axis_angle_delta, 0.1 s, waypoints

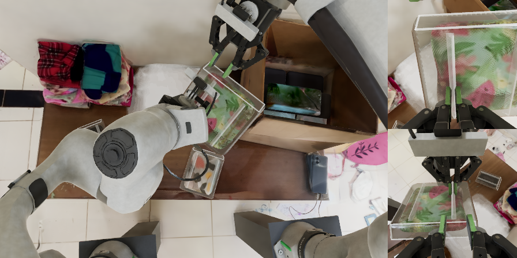R 473 -34 561, -46 45 -77, 70 72 1, 36. L 402 30 467, 40 -39 -83, -70 -72 0, 10. Camera 212 78 1129, 21 -7 -98, -9 -100 5

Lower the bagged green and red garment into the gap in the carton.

right position: 0.0 0.0 0.0; rotation: -0.90 -0.32 -0.31 0.3; gripper: 3.6
left position: 0.3 0.2 0.1; rotation: 0.98 0.21 -0.06 0.2; gripper: 0.0
